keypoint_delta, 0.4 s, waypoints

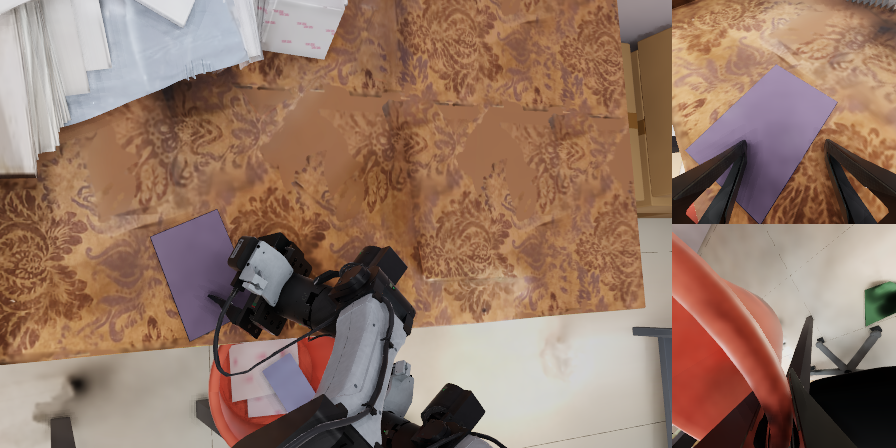R 430 946 -177, -25 95 16, 84 30 -45, 17. L 224 840 34, -60 73 33, 47 -1 88, 81. Camera 856, 40 91 11, 91 -41 0

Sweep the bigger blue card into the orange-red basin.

R500500500514505492486495507 L556508448554512511507508534
